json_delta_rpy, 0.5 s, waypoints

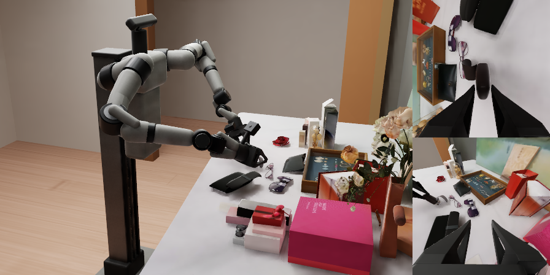R 563 -131 181, 46 78 -43, 86 -51 0, 41. L 400 205 71, 51 -34 -79, -86 -15 -49, 31. Base. Camera 977 -1625 818, -36 87 -34, 92 38 0

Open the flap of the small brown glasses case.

{"right": {"position": {"x": 0.0, "y": 0.0, "z": -0.1}, "rotation": {"roll": 0.0, "pitch": -0.1, "yaw": 0.0}}, "left": {"position": {"x": -31.2, "y": 25.4, "z": 14.7}, "rotation": {"roll": -3.7, "pitch": -3.1, "yaw": -0.4}, "grip": 0.28}}
